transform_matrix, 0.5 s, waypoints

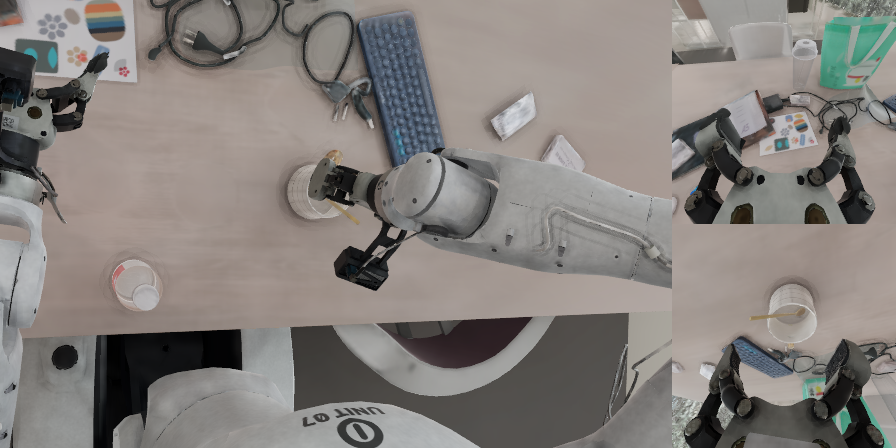R 315 -170 118, -1 1 -100, 32 95 0, 119. L 461 240 237, 96 -14 -24, -15 -99 1, 120. Camera 307 201 877, -4 -42 -91, 3 -91 42
right matrix: -0.946 0.324 -0.007 0.315 0.324 0.946 0.006 -0.170 0.009 0.004 -1.000 0.118; gripper: 0.119
left matrix: 0.234 -0.146 0.961 0.461 -0.022 -0.989 -0.145 0.240 0.972 0.013 -0.235 0.237; gripper: 0.120

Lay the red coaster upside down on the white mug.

right matrix: -0.759 0.651 0.006 0.308 0.651 0.759 0.009 -0.230 0.001 0.011 -1.000 0.146; gripper: 0.120
